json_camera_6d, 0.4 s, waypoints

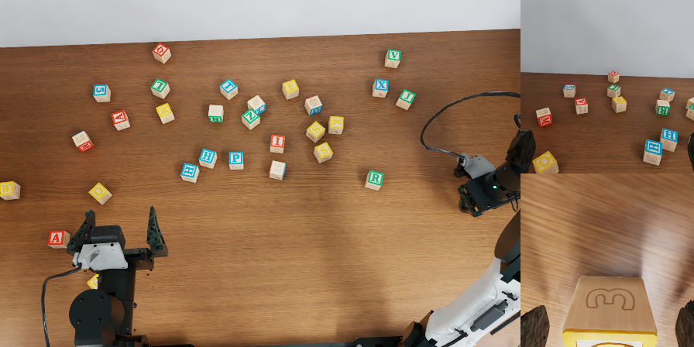R 459 61 930, 0 39 92, 93 -34 14, 63. L -235 71 743, -5 -91 42, 100 -6 -1, 101. Camera 910, -1 -37 -93
{"right": {"position": [0.459, 0.061, 0.930], "rotation": [-0.372, -0.857, 0.357, 0.928, -0.343, 0.143], "gripper": 0.063}, "left": {"position": [-0.235, 0.071, 0.743], "rotation": [-0.032, -0.418, -0.908, 0.998, -0.063, -0.006], "gripper": 0.101}}

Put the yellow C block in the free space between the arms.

{"right": {"position": [0.459, 0.060, 0.929], "rotation": [-0.368, -0.859, 0.357, 0.930, -0.340, 0.141], "gripper": 0.014}, "left": {"position": [-0.235, 0.071, 0.743], "rotation": [-0.032, -0.418, -0.908, 0.998, -0.063, -0.006], "gripper": 0.101}}
